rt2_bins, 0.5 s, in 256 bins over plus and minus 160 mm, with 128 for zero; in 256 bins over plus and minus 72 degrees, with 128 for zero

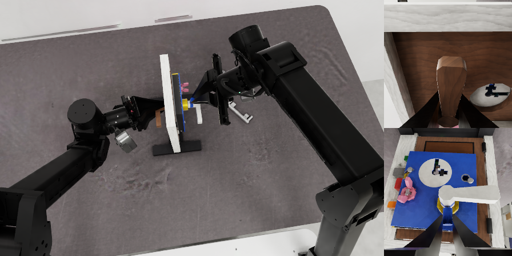R 428 -49 202, 9 74 -67, -100 6 -6, 10. L 436 36 173, 20 -98 -1, 0 1 -100, 17. Camera 149 -6 747, 35 -4 -94, -14 -99 -1

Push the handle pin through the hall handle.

0 128 129 132 131 127 129 183 128 127 128 128 129 128 255
